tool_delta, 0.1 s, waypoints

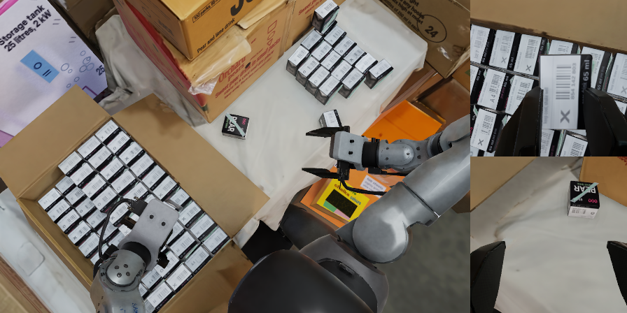R 150 720 149, -86 50 15, 15 -5 99, 65. L -128 660 15, 21 82 53, 84 13 -53, 23. Camera 854, 0 98 19, 100 0 0

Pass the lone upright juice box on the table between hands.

R463543461517488495501 L446512469486496509495
